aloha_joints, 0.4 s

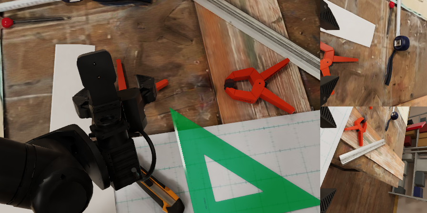R joints 42 -6 -62 -140 -15 39 69, 271 -440 192, 76 33 -55, 38 -92 -2, 108. L joints 85 149 40 -125 120 -39 69, 455 84 86, 64 4 -76, 8 -100 1, 88. Camera 141 50 814, 34 -6 -94, -17 -99 0
[1.481, 2.608, 0.703, -2.177, 2.095, -0.680, 1.198, 0.82, 0.727, -0.113, -1.079, -2.442, -0.261, 0.681, 1.206, 1.00]

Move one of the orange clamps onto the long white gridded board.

[1.589, 2.678, 0.794, -2.161, 2.207, -0.783, 1.310, 0.82, 0.727, -0.113, -1.079, -2.442, -0.261, 0.681, 1.206, 1.00]
